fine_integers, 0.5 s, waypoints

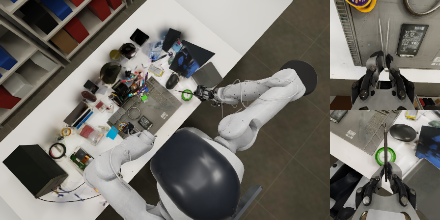R 248 -365 75, 67 42 -62, 53 -85 -1, 7. L 325 64 38, 26 2 -97, 9 -100 1, 6. Camera 196 -28 1264, 10 -11 -99, -73 -69 0
24846,-36542,7515,-25253,-7138,-12244,722,32450,6395,3829,-31065,-1348,-4077,597

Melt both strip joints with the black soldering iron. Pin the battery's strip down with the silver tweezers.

24288,-36657,4962,-25310,-7138,-12329,0,32777,7053,1877,-30937,-1414,-4336,0
